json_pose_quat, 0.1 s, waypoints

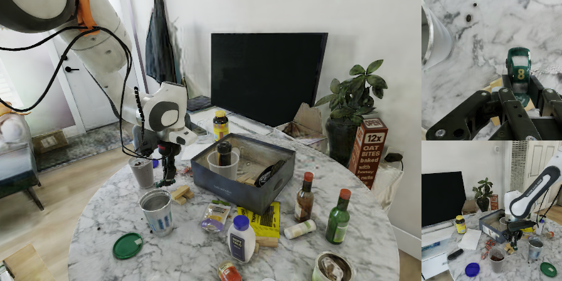R 539 161 89, -20 11 -97, 50 87 0, 26. Camera 156 -416 590, 65 59 -47, 64 -76 -7
{"arm": {"position": [0.539, 0.161, 0.089], "rotation": [0.110, -0.255, -0.960, -0.027], "gripper": 0.026}}

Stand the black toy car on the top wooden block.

{"arm": {"position": [0.569, 0.146, 0.078], "rotation": [0.116, -0.042, -0.992, -0.004], "gripper": 0.000}}
